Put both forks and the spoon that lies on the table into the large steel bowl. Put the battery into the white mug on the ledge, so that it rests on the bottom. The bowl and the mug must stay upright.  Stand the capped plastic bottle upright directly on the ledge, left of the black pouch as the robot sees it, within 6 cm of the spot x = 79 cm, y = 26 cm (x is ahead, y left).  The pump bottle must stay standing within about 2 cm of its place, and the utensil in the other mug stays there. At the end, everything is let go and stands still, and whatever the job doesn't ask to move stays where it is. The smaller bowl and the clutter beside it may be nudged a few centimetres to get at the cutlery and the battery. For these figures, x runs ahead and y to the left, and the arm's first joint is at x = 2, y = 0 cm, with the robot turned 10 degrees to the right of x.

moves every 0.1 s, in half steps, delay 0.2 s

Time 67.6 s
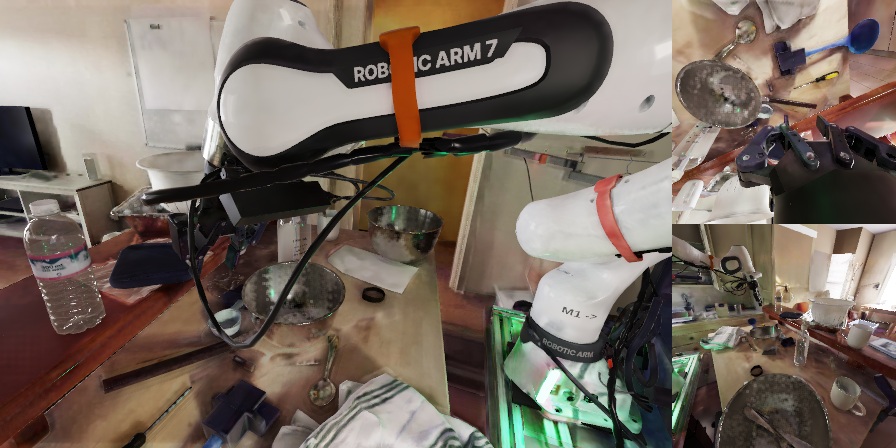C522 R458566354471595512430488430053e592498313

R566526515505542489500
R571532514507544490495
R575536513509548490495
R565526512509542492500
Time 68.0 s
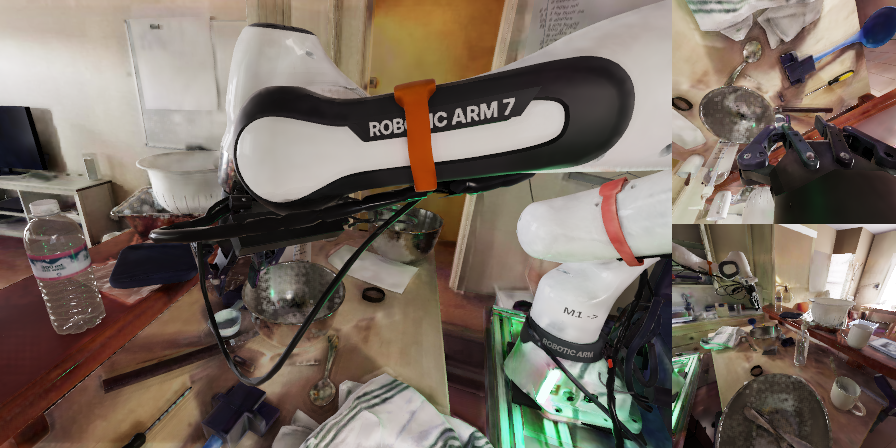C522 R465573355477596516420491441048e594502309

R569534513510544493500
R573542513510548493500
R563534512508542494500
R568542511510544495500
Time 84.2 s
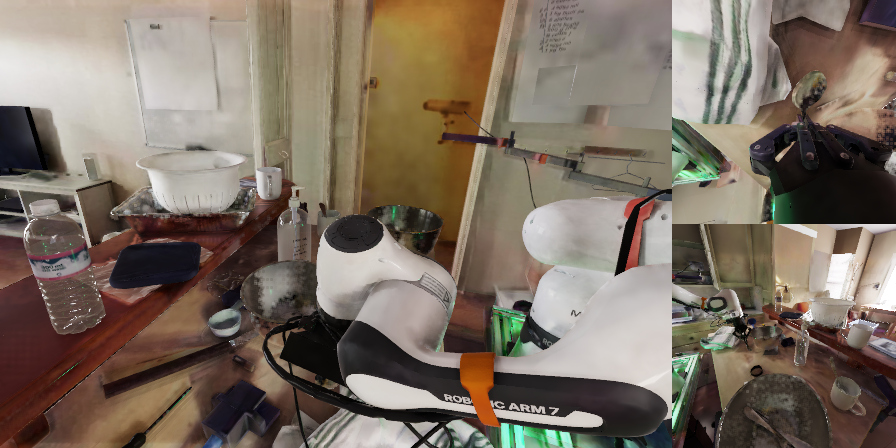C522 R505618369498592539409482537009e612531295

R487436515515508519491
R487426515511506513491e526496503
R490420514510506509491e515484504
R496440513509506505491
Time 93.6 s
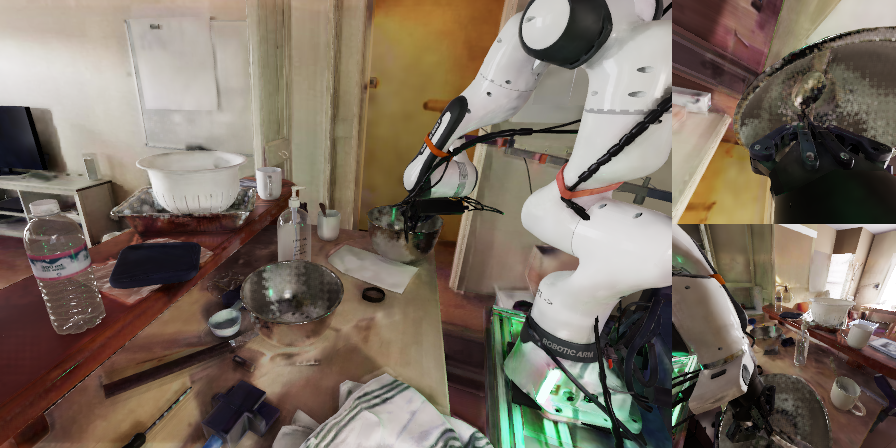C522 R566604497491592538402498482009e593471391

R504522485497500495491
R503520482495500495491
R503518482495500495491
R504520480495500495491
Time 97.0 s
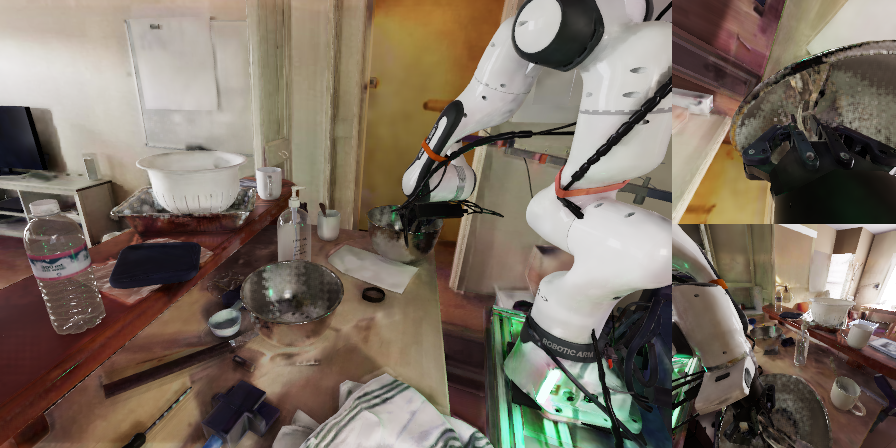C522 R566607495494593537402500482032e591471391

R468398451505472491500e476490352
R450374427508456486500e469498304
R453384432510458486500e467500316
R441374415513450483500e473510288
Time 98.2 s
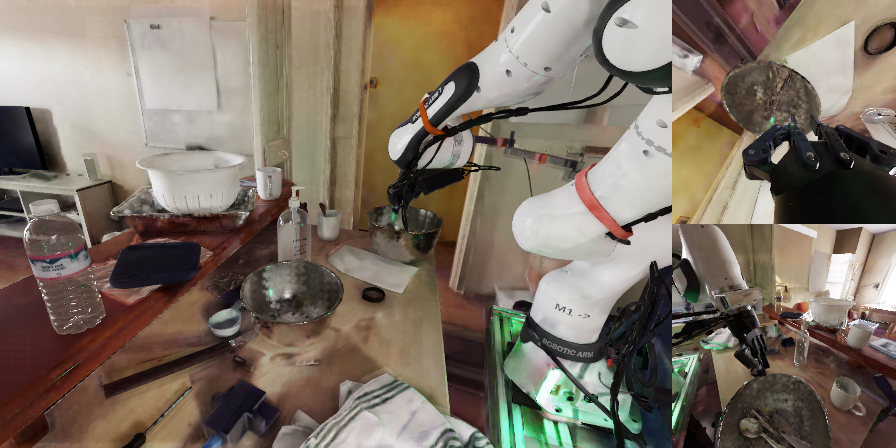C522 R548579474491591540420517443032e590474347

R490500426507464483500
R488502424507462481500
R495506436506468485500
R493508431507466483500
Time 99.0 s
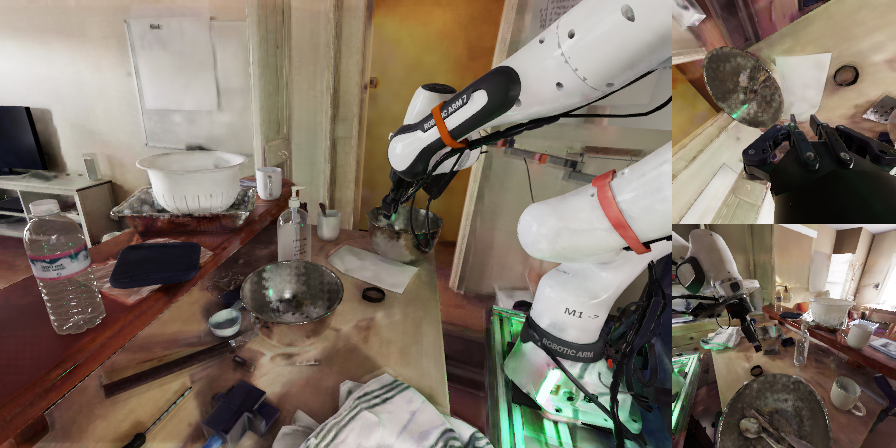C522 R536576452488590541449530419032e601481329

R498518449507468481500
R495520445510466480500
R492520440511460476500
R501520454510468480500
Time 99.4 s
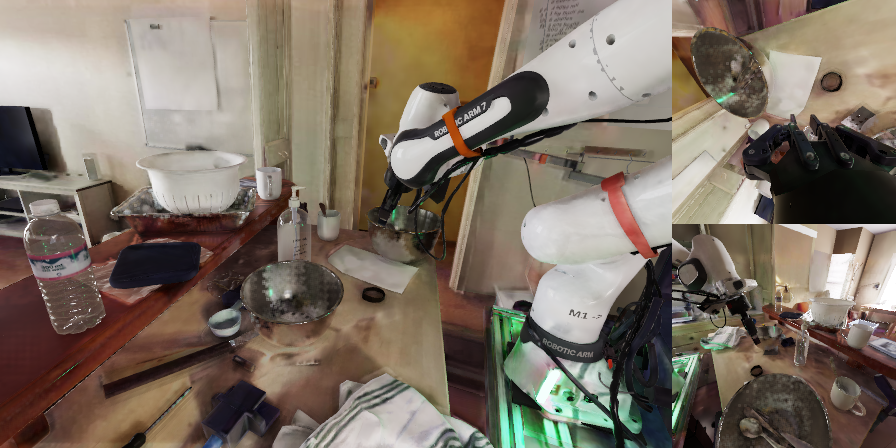C522 R531576442487590542466535413032e607484324

R496518447510464478500
R494520442512460474500
R499520458510468478500
R495520453510466478500
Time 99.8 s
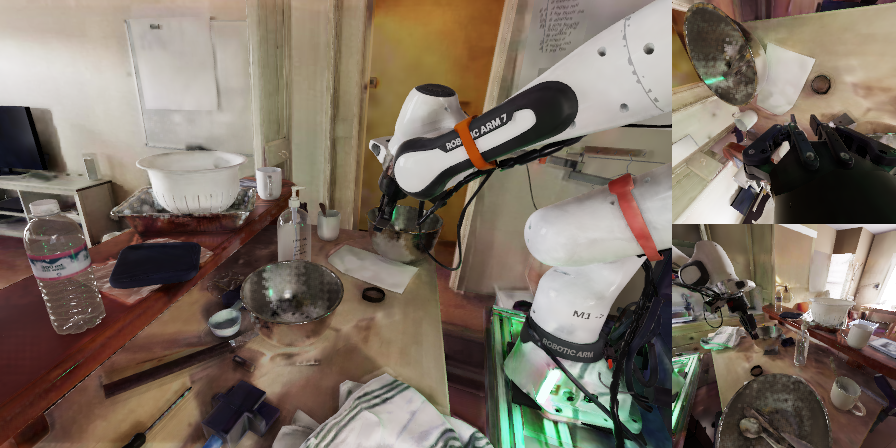C522 R526576433486589543485541410032e612486321

R490520447511460476500
R483520435512454472505
R477520427515452471505
R474518424515450471505
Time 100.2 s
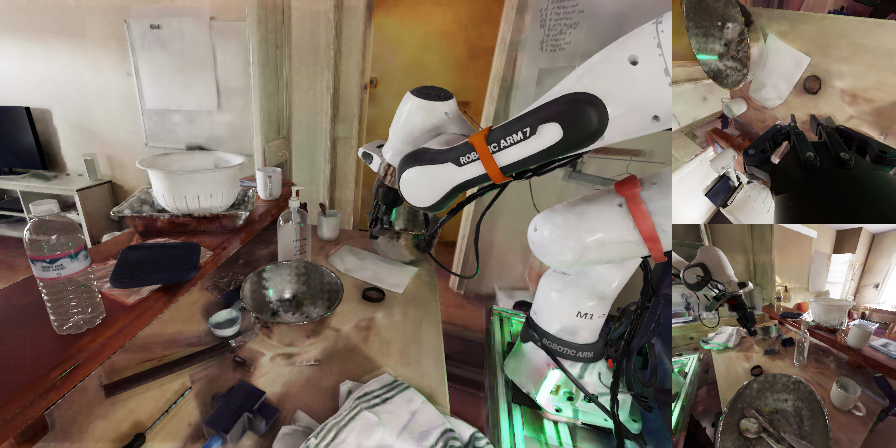C522 R523577425486589544503544410033e617488320

R470516425515450471500
R467516426515448471500
R467516426513448470500
R465518426513450470500
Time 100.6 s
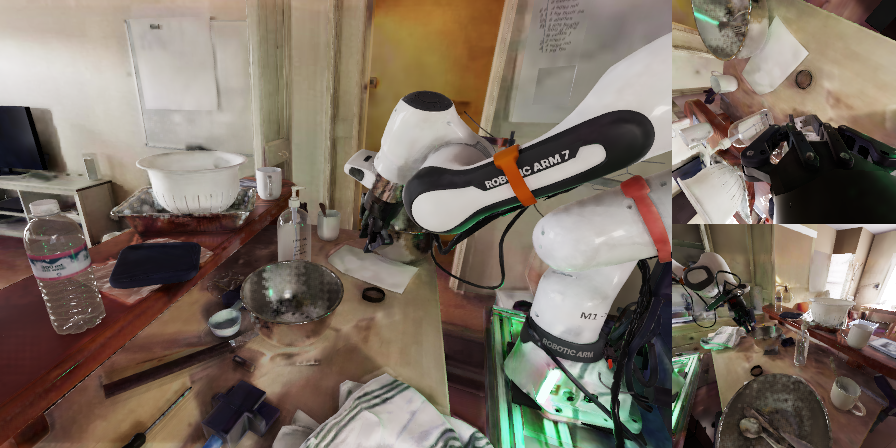C522 R517579411485587546529548418037e622489320

R461520424511450470500
R473522449507464477500
R469524448507464475500
R466528443506460473500
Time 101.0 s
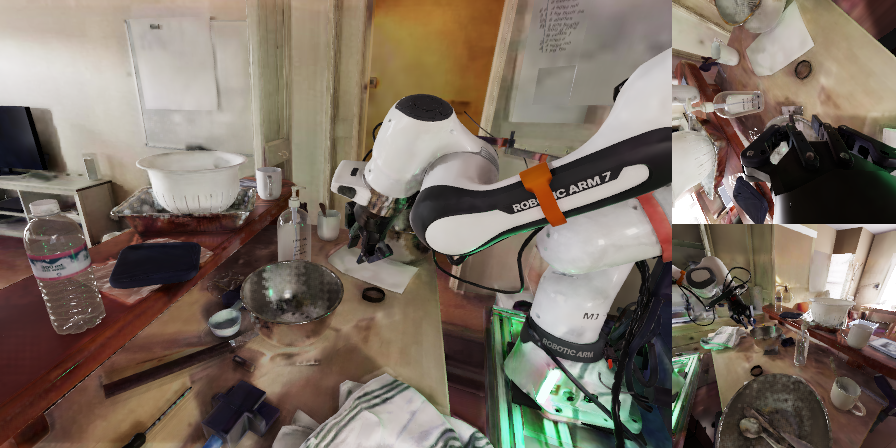C522 R511578399484586549552550431037e625490320

R473528455505468476500
R468528445503464476500
R464530438505460474500
R471528450502468478500
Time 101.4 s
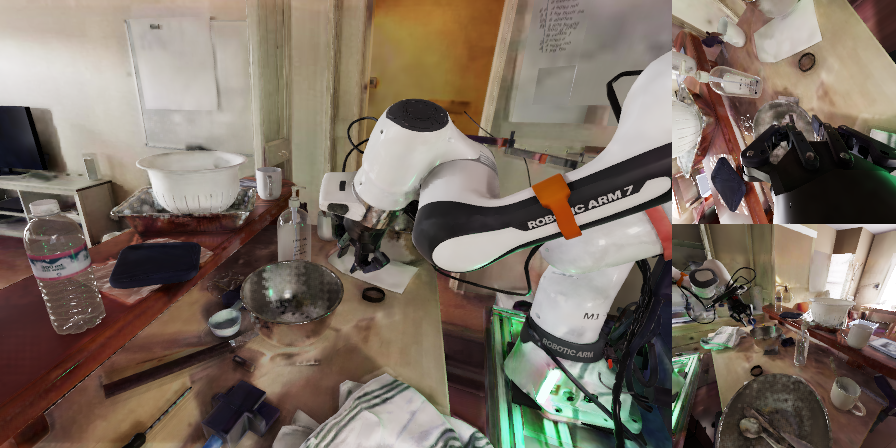C522 R506579392484585551566547442037e624489320

R465530442503466476500
R459532438506462473500
R466530451505468476500
R459534447505466474500
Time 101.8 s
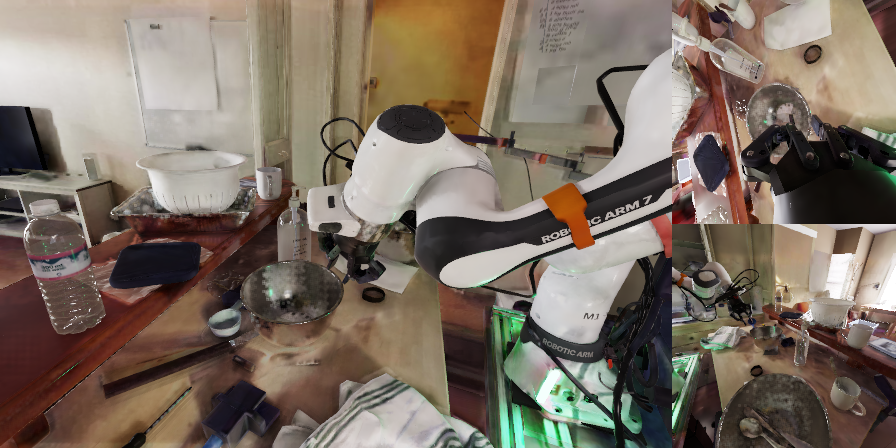C522 R500581381482584552580543459037e622487321

R453534445506464473500
R459532455503470476500
R452536449503468474500
R445538445504464472500
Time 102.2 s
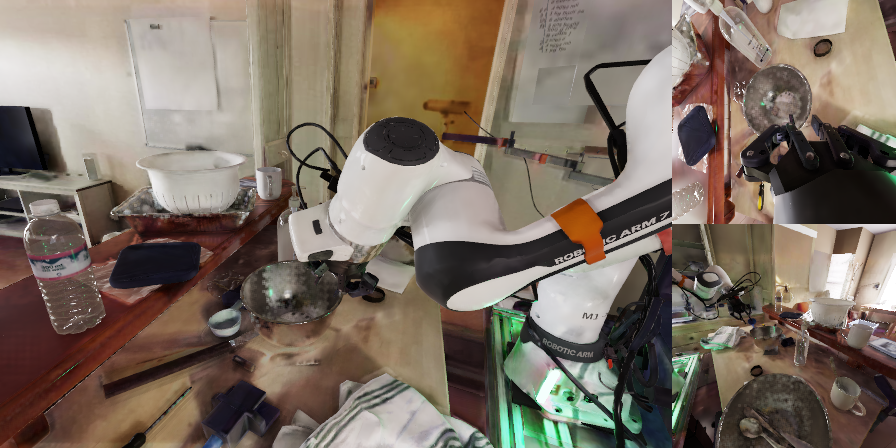C522 R496583373482583553588538472037e618486322

R451536453501468473500
R443542451501468473500
R437546451501466473500
R442544456501468475500
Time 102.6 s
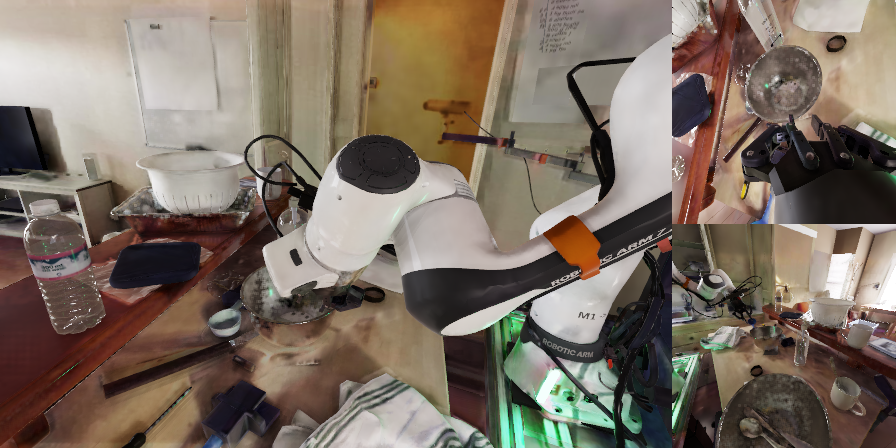C522 R489586366482582555595530488037e610486322

R436550463501468475500
R428556469501466473500
R431556474501468475500
R429562486501466475500
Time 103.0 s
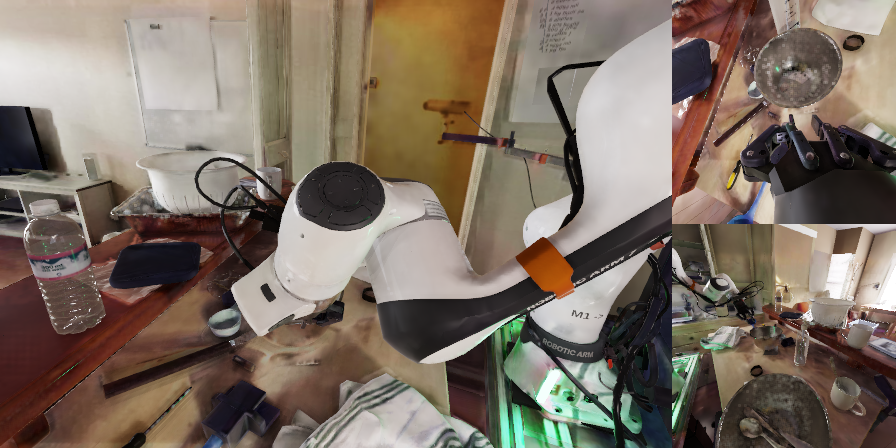C522 R480592360482581556598520503037e600487321

R426566498502466478500
R426568504502466480500
R441552504502472486500
R451550511503478490500
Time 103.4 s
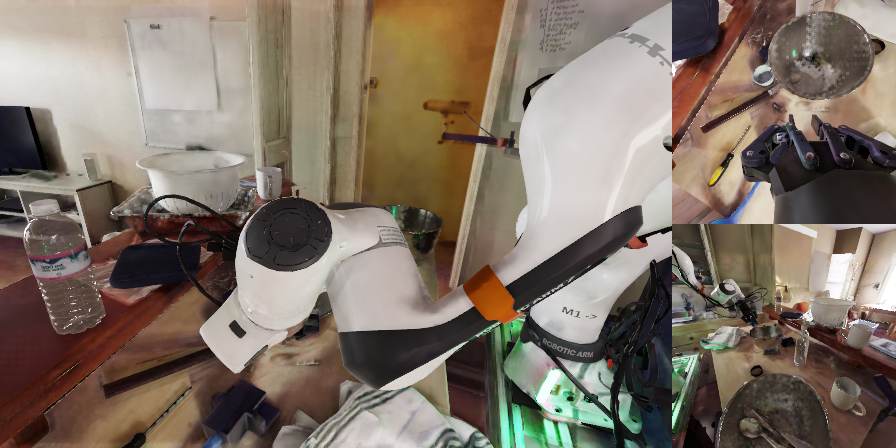C522 R471601360484582555598507518037e588490321

R460548509502480494500
R462548510502482494500
R466546511499484496500
R466540509499486496500
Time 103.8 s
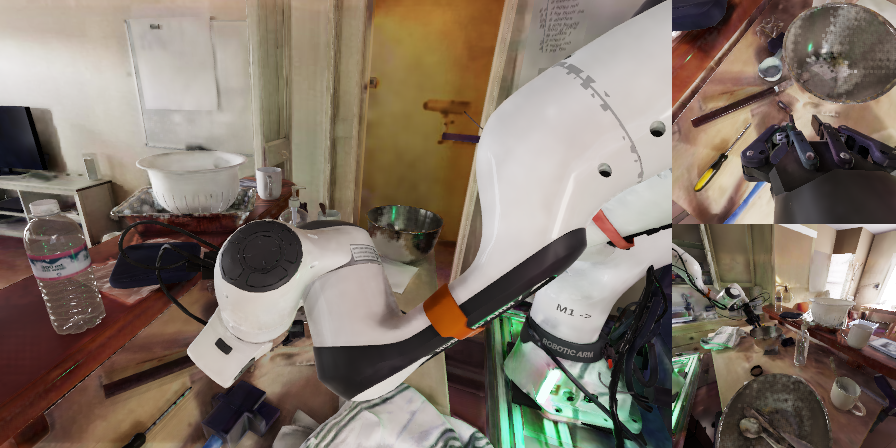C522 R468606361484582556597503524037e582493321

R469534508499488498500
R470530504499488498500
R472530502496488499500
R472530502496488499500
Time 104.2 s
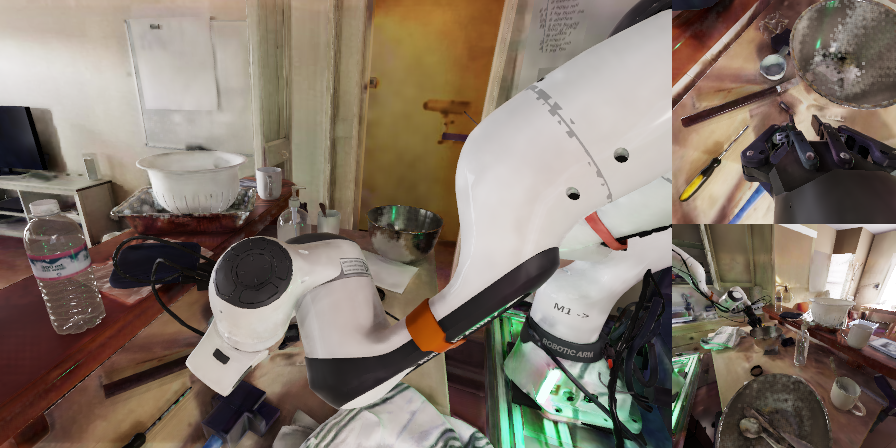C522 R466610363484581556596500527037e578496321

R474530503496490499500
R477526502496490499500
R478520498496492499500
R481518495496492501500
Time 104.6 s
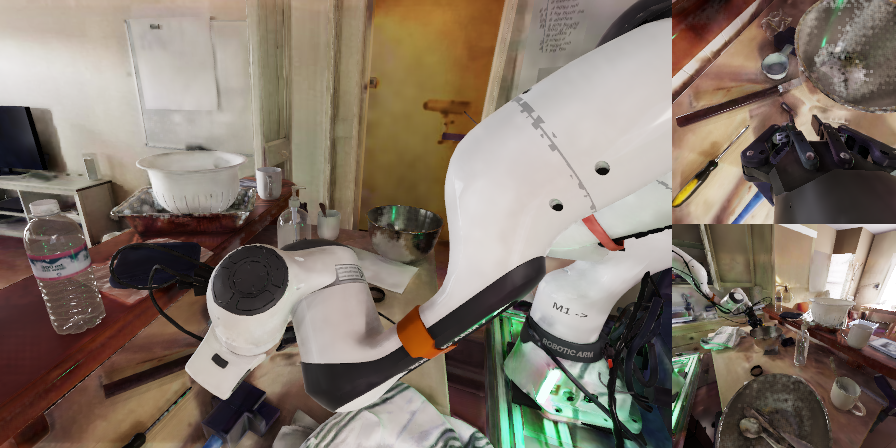C522 R464612365484581557596499528037e576497320

R481516495496492501500
R483514493496492501500
R483514495496492501500
R487512496496494501500
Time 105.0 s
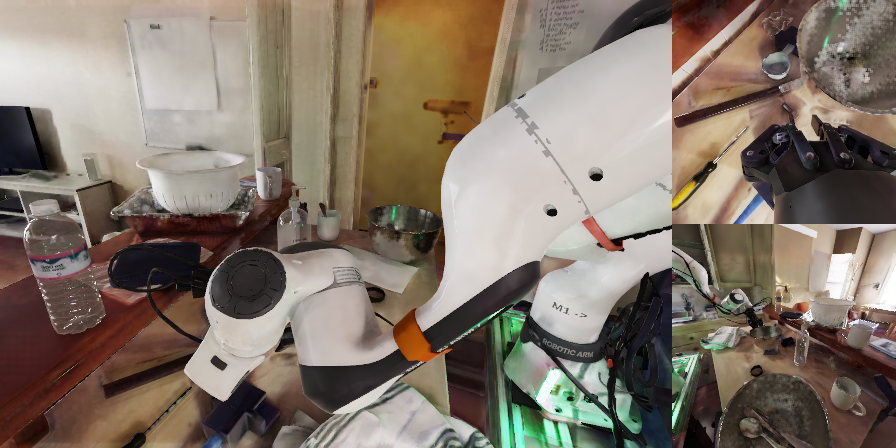C522 R464613364483581557596499530037e576498320

R490508499
R494504498
R499502498
R501502496
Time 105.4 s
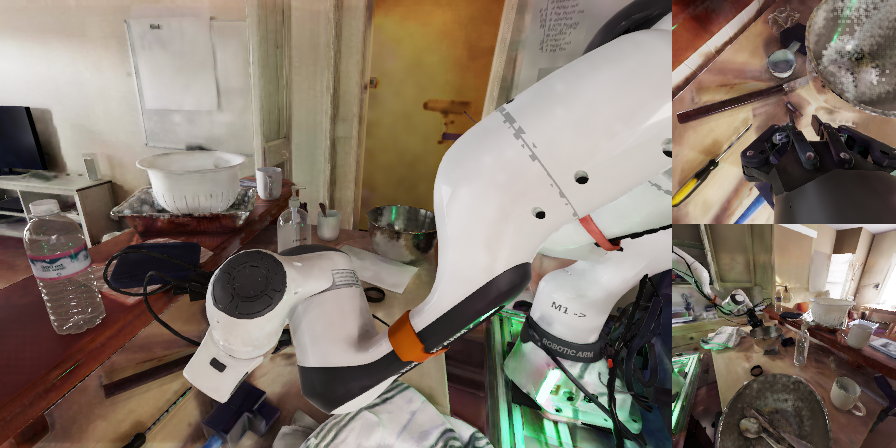C522 R462614365482581555595500532037e574498321

R504502495
R503500497
hold
hold
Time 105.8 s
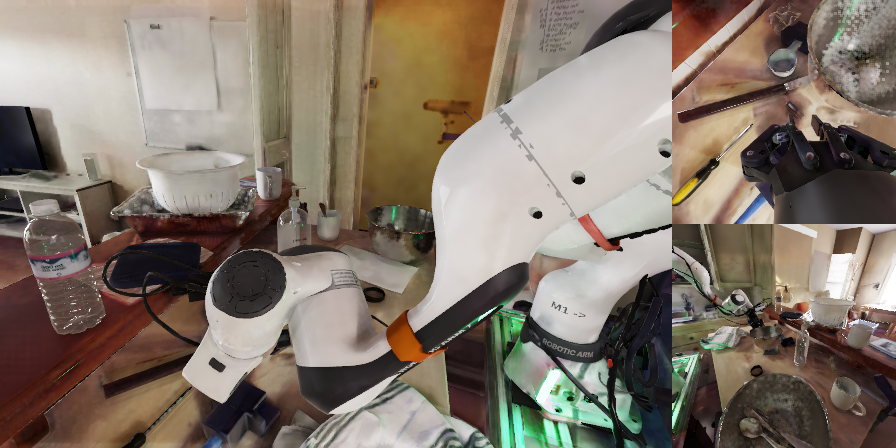C522 R462614364482582555595500532037e574498321

hold
R499512510500492500505
R495526519500482500505
R498528522500484500500
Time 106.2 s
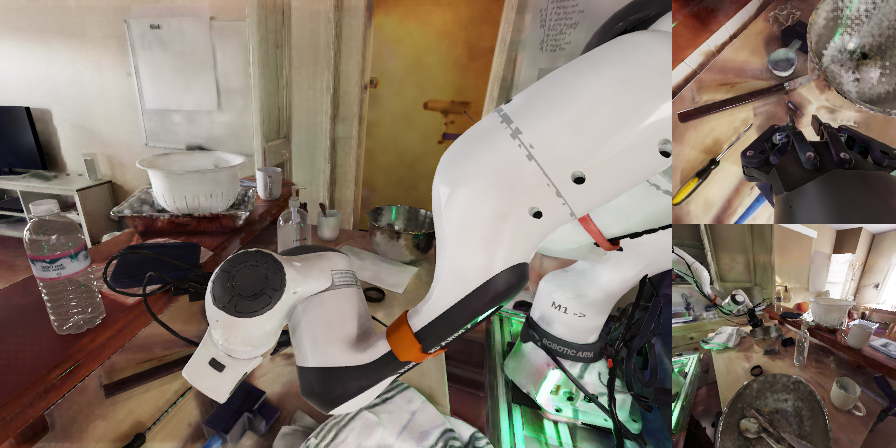C522 R462614364481582554594500533039e574498321

R502534528501488498500
R501532527501492498500
R500530523501494498500
R500528521
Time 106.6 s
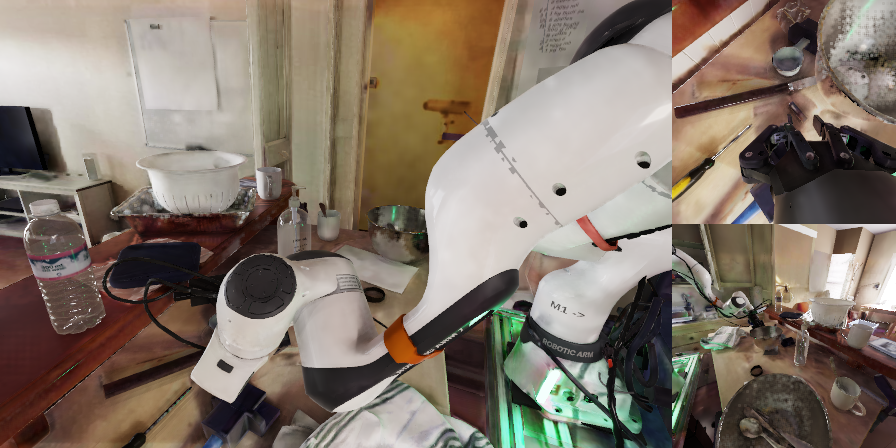C522 R460618367477582553592500540043e572499321

R501526517
R500522515
R499522512
R499518510
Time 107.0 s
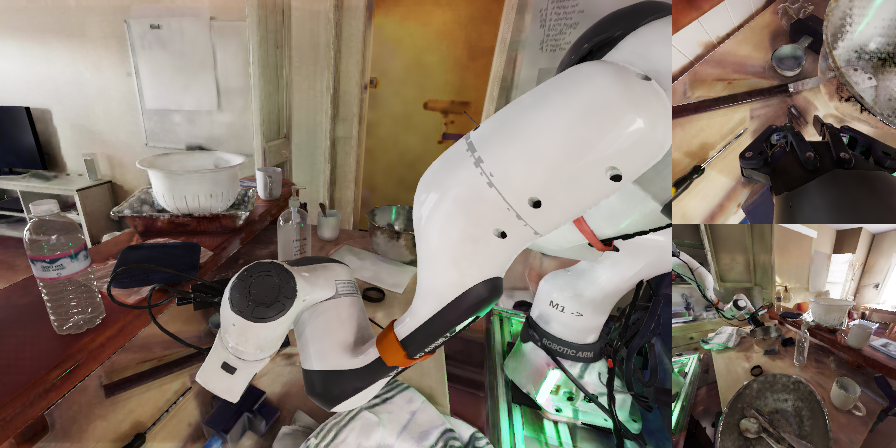C522 R460621369477582553591499541043e570501321

R499516510
R498514508
R498510506
R499508504
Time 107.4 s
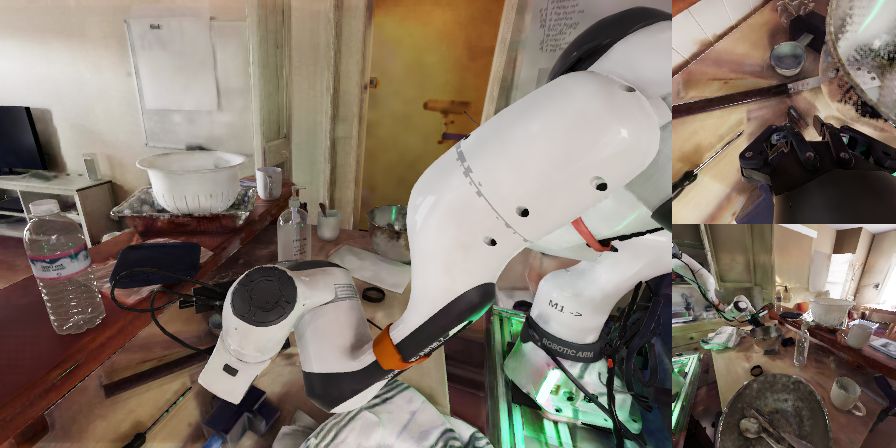C522 R460624371477582553591499541043e568502321

R498506501
R498504499
R498504499
hold
hold
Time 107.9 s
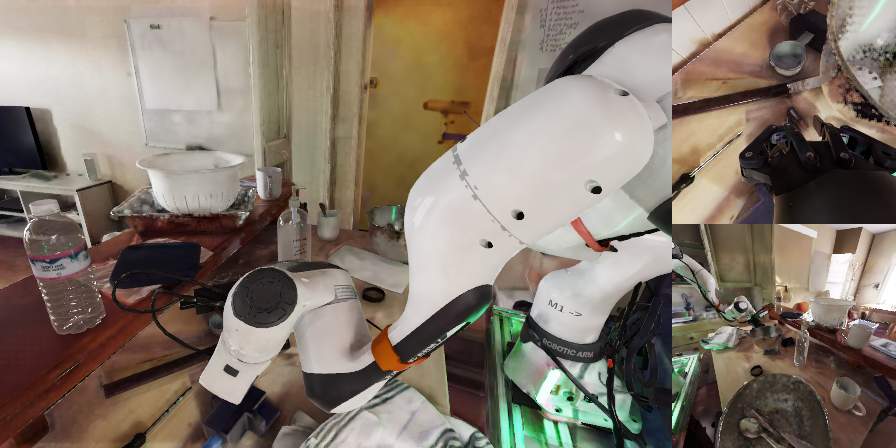C522 R460624371477582553591499541043e568502322

hold
hold
hold
hold
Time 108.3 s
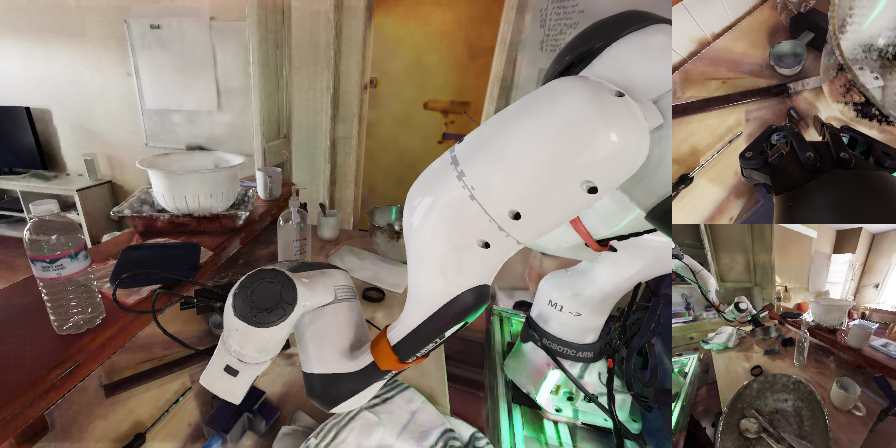C522 R459624371477582553591499541043e567502322

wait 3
R499500504
R498500506
R498500506500500500491
R497500503500500500491
R498500501500500500481
R498500499500498500488
R500500500500498500469
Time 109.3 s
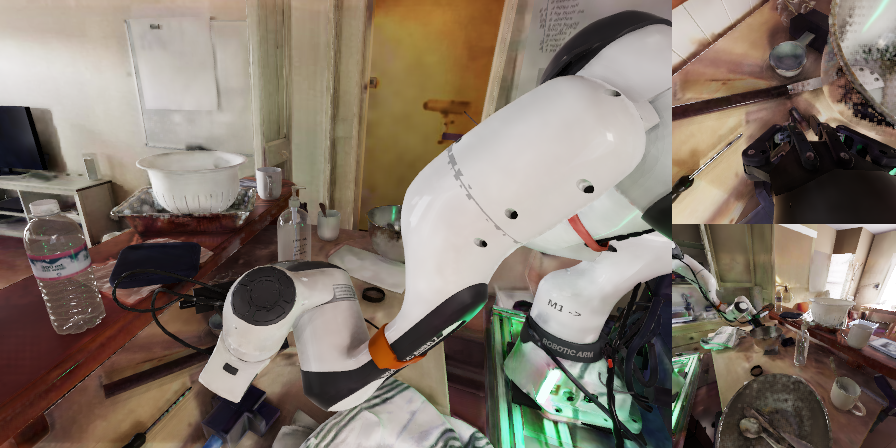C522 R459624371477582553591499541026e567502322

R500500500500500500478
R500500500500500500479
R502500501500500500486
R502500501500500500486
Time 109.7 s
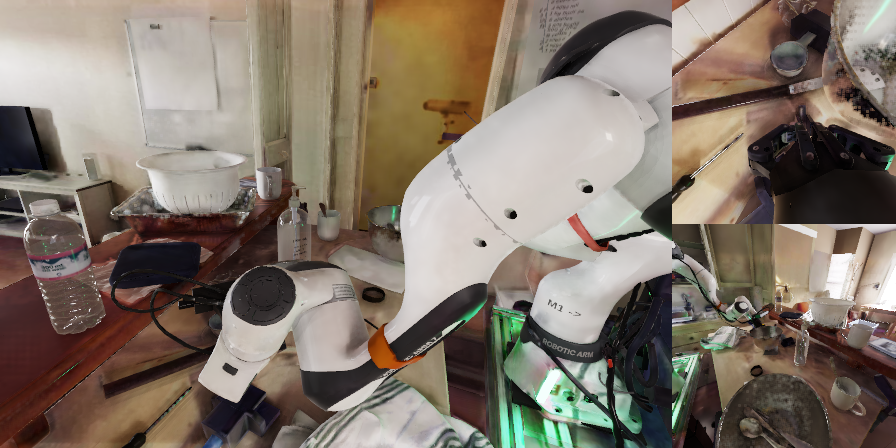C522 R459624371477582552591499541014e567502322

R502500501500500500486
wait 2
R504490495
R507480490
R512466480
R515452471
R510416463496510507490
R512388460493520510490
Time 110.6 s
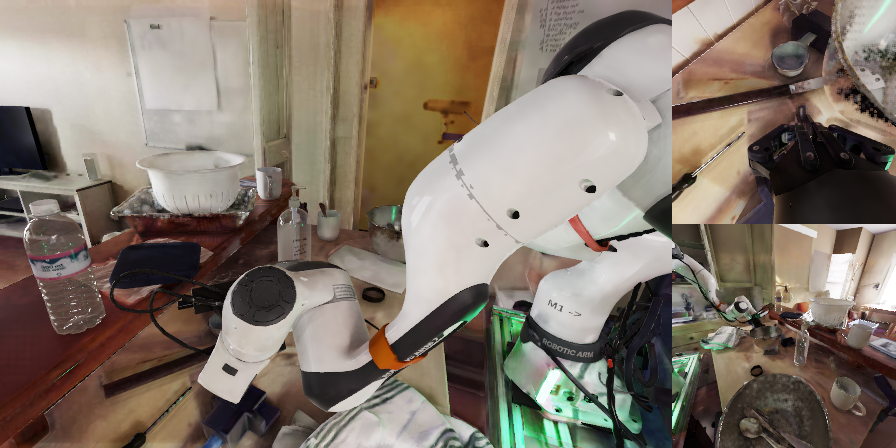C522 R458623370475582552591500542014e569501322

R500362471487532517490
R491348481481542522490
R487350509479548523490
R487356532476550524490
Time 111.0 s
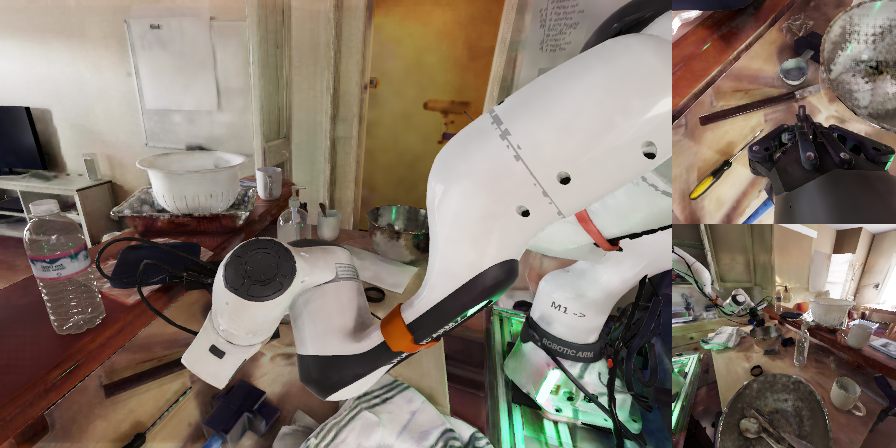C522 R454603366472581552594512531014e575495323

R497372555476550524490
R505384570476550526490
R517400580474552526490
R524412582474552524490
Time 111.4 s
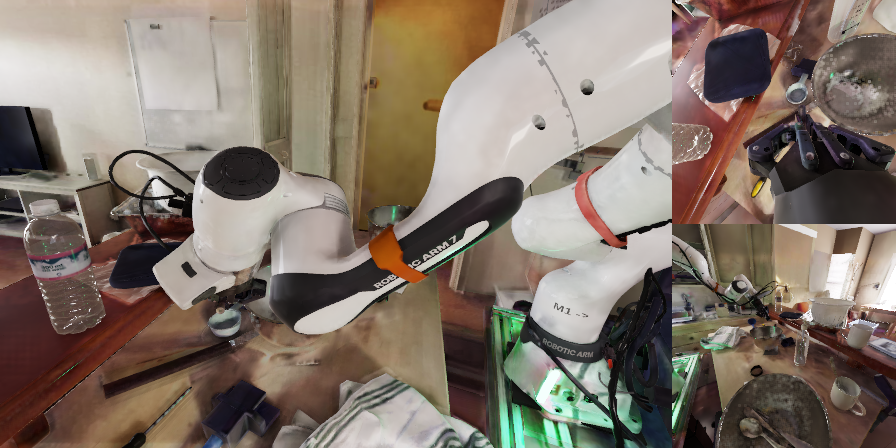C522 R450585374471581551596527512014e579490327

R530426584473552523490
R534434585473550523490
R538442584473550523490
R540448584473550523490
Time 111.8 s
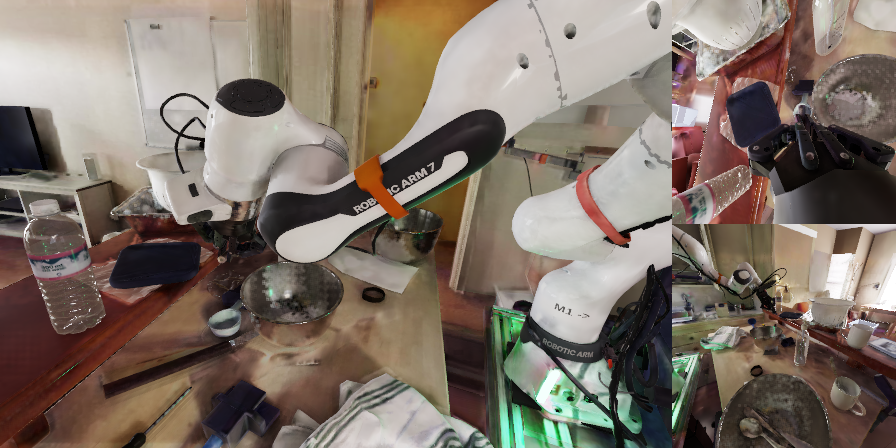C522 R449569392470582549589542483014e580485332

R540456578473548523490
R538462571473544521490
R535474552475536516490
R534476549475536516490
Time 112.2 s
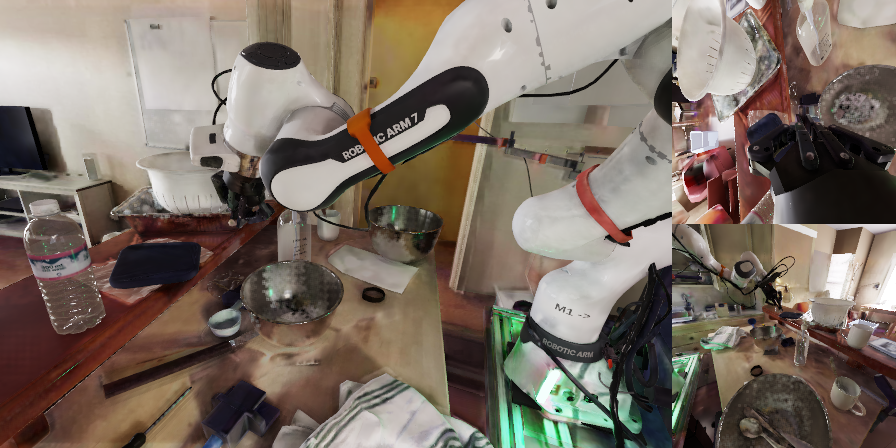C522 R452559407469582548577551461014e581482336

R533476553474538518490
R531480544477534514490
R533480551477534514490
R534478557475538516490
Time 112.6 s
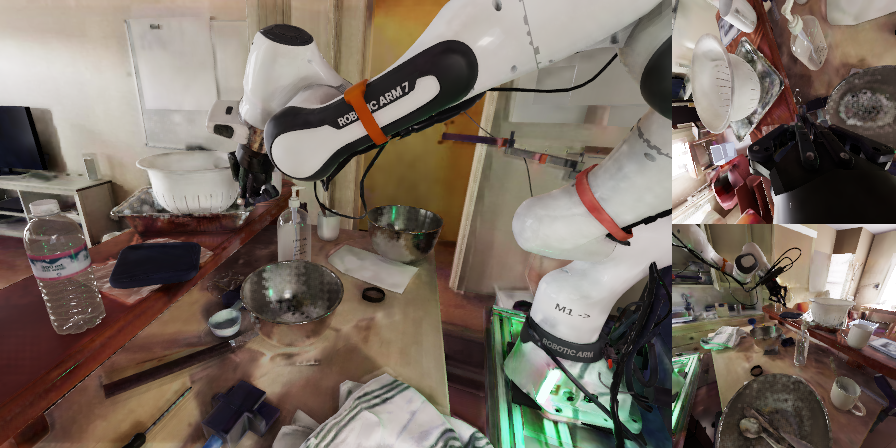C522 R454554416468583546564555446014e582480339

R531484551478534512490
R531482559477536514490
R528478562475538516490
R524482553478532512490e504482537
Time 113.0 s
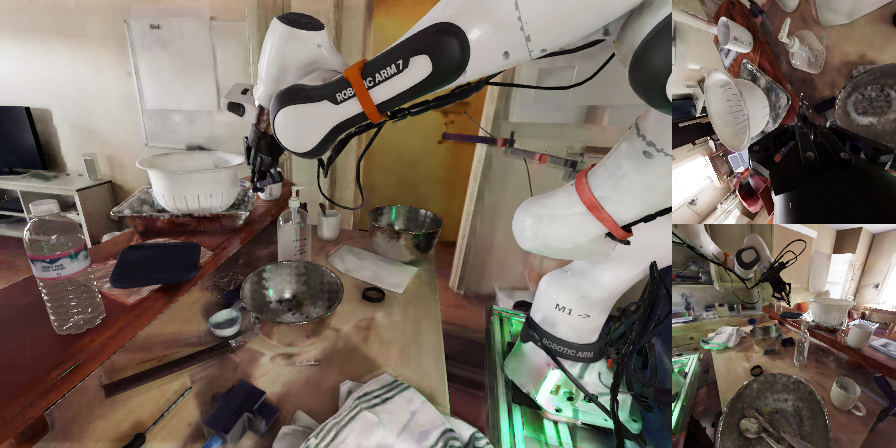C522 R456550425468583545552555435014e582479342

R523478557475534514490
R522474560473536515490
R521478550475532514490
R519476557475534514490
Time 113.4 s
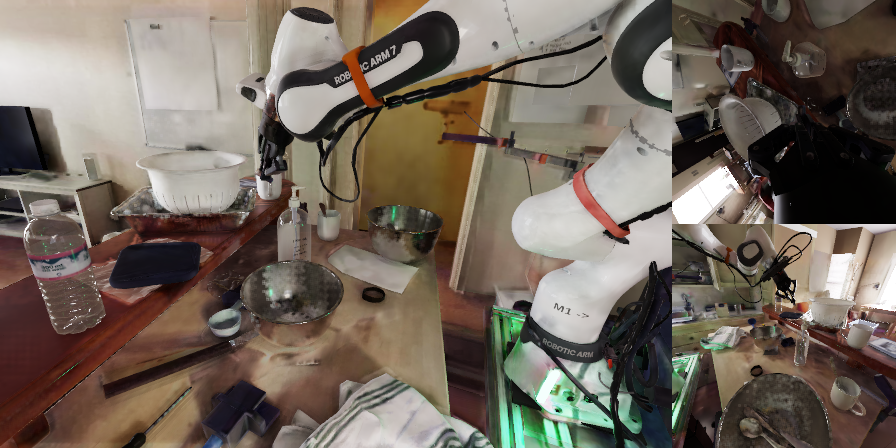C522 R459545436467583544536554424014e581478345

R518478561473536515490
R516482552476532512490
R510486559473534513490
R503490563473536515490
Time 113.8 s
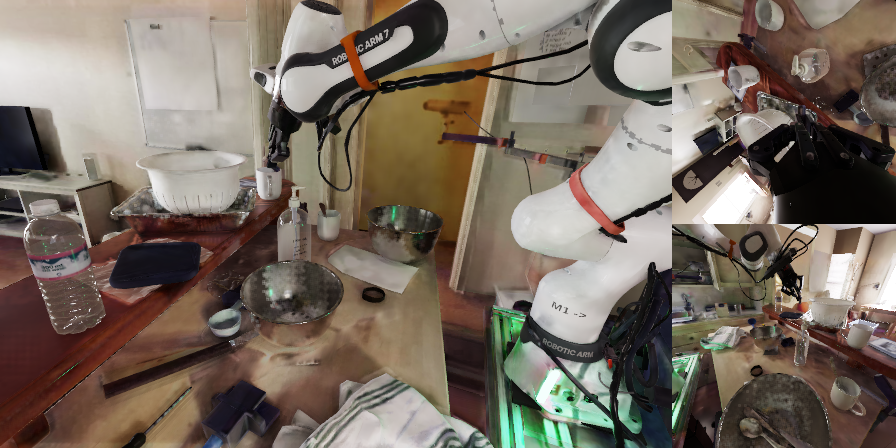C522 R462540448466584543516550415014e579476351

R499494556475532514490
R493498560473532513490
R488502565473534515490
R485502558473532513490
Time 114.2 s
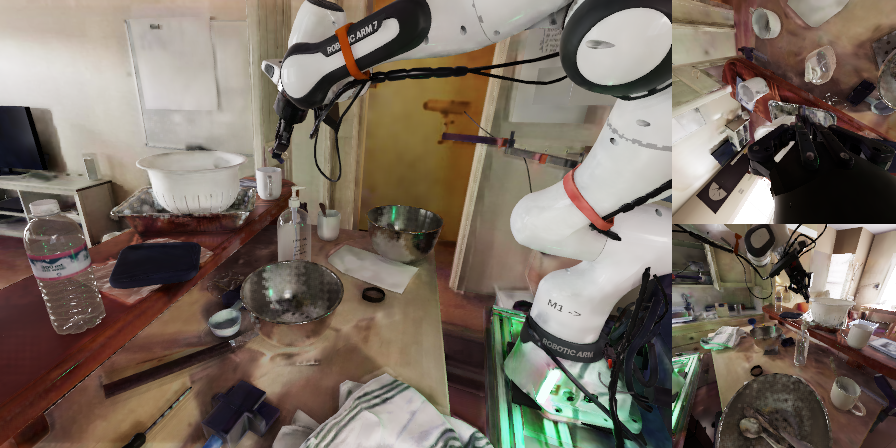C522 R462539458466584542501545411014e576476357

R484502564473532513490
R481502565473534515490
R480500561475532514490
R481502567478532512490
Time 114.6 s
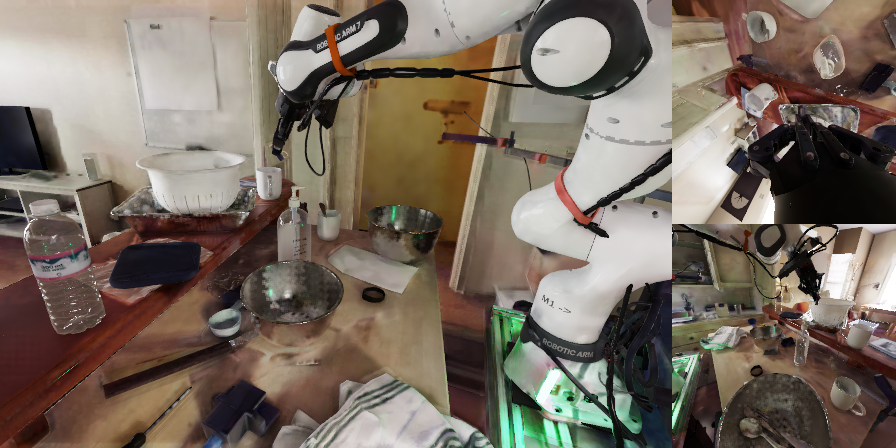C522 R460539470465585539484535408014e571478365

R477504573478534512490
R475508572479534509490
R474512578481536507490
R469514580481536507490
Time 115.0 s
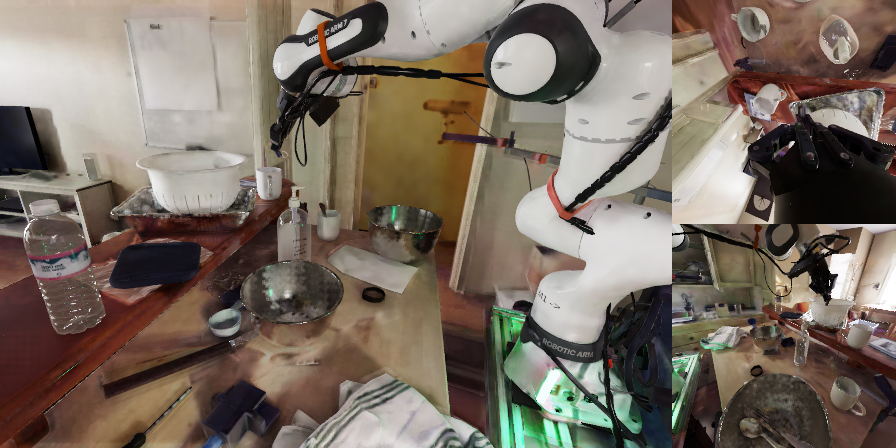C522 R457539484462586535466522409014e563482374

R466514584481536507490
R465516588481534507490
R463516587483532508490
R465514579484530506490
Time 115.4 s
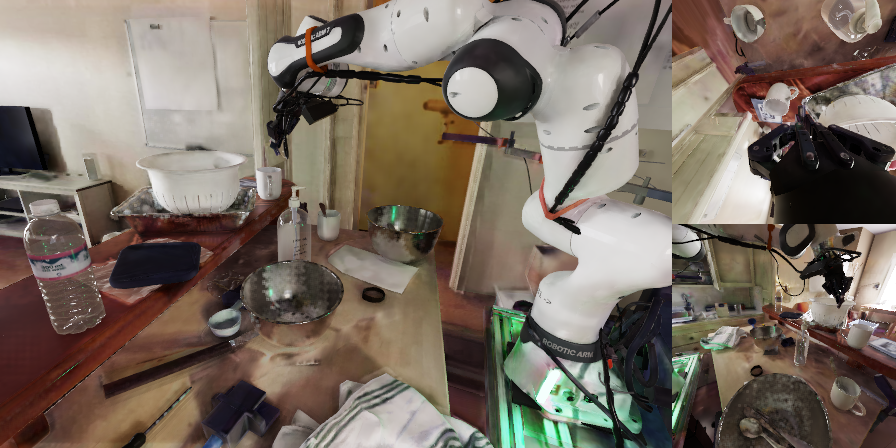C522 R455540495462586534452513413014e556488381

R464512567486526504490
R470508539489518501490
R471508527491512502490e463558535
R474508519492510500490e466554530
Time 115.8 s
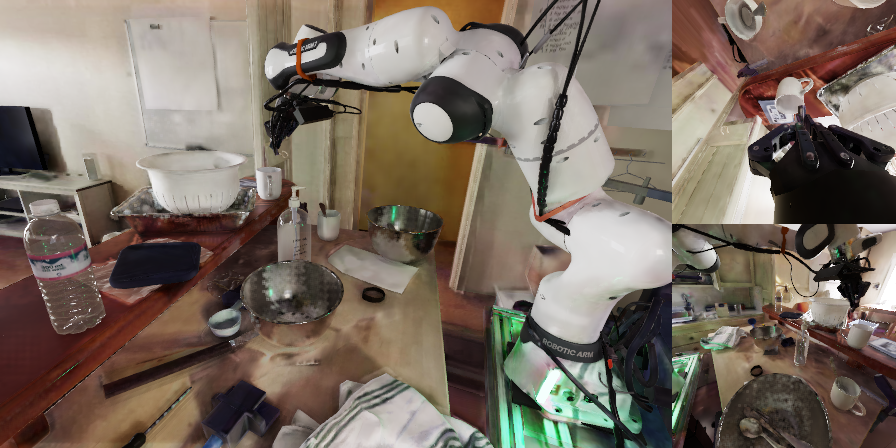C522 R452543507462586533442506419014e550496390

R478508519494510500490
R482508520497510497490
R487506517497510497490
R488502513497508497490
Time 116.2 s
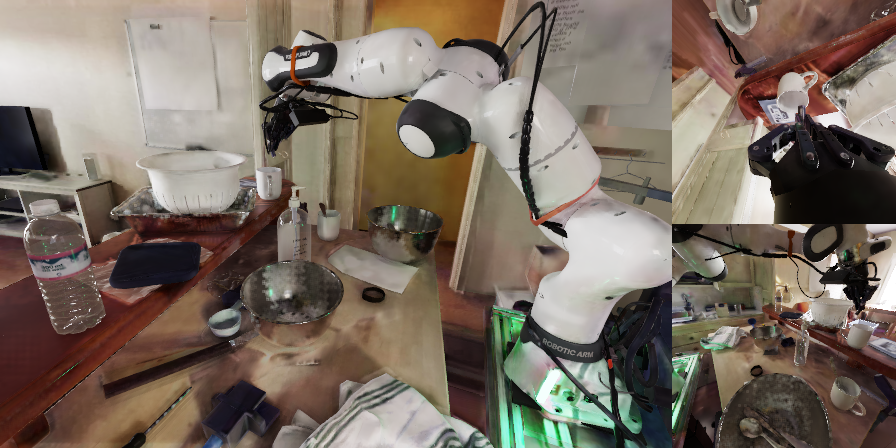C522 R449545511461587532439502421014e547501395

R488500511494508498490
R489498509494508498490e482538520
R490498507494506498490e482538520
R491496504497506497490
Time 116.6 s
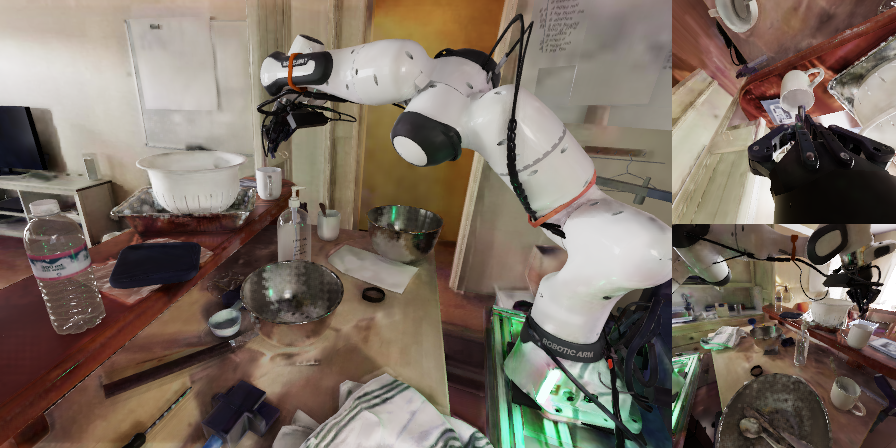C522 R448547514462587532437501422014e545505398

R490498497
R491496493
R494492492
R496488491
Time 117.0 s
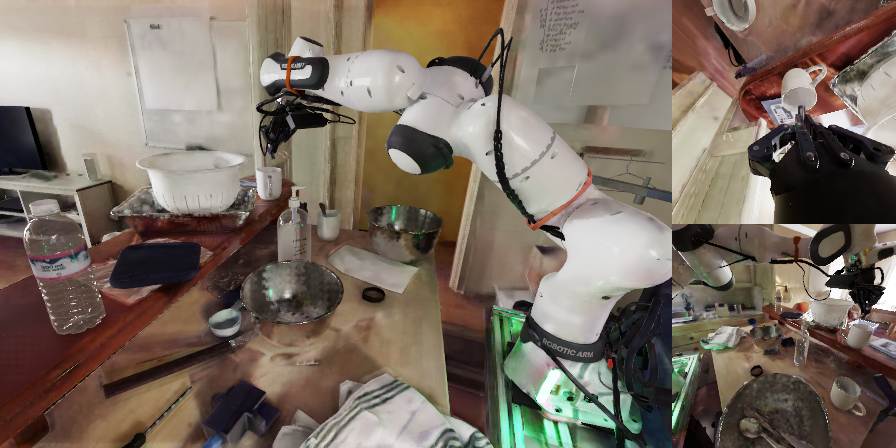C522 R448548516462587532436500423014e544508399

R498486491
R498488493
R499494498
hold
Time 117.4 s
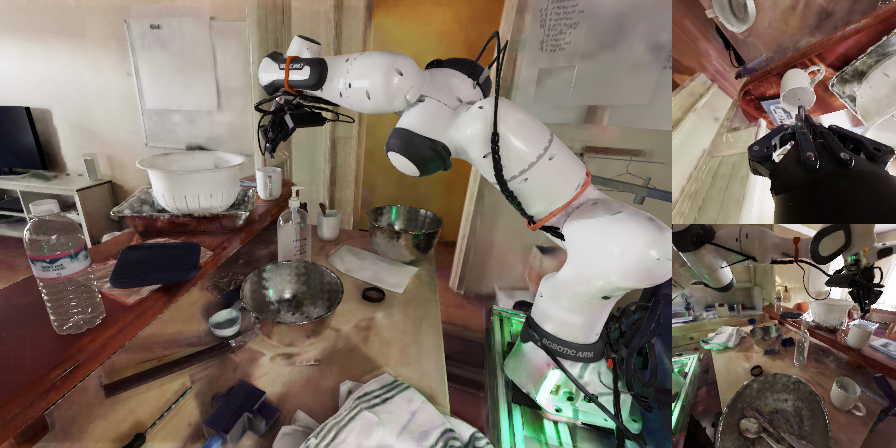C522 R447547515463587531435500424014e543509400

hold
hold
hold
hold
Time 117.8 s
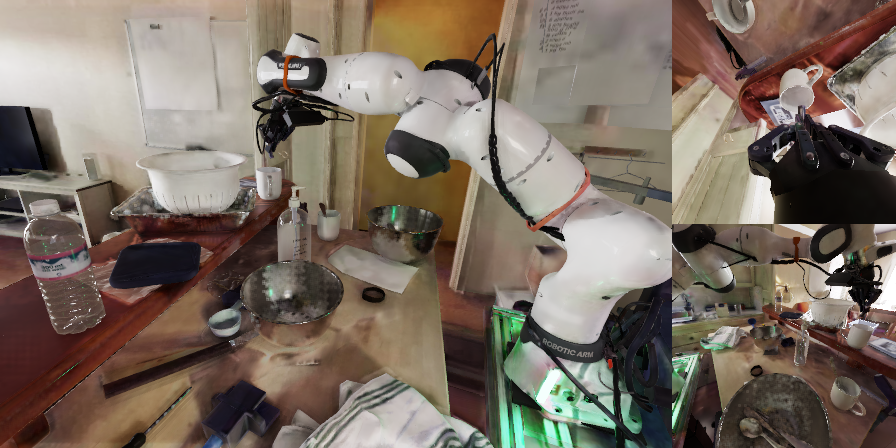C522 R447547515464588532435501424014e543509400

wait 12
R495520505498500499490
R490540512495500496490
R490564514493500494490
R489580516492500491490
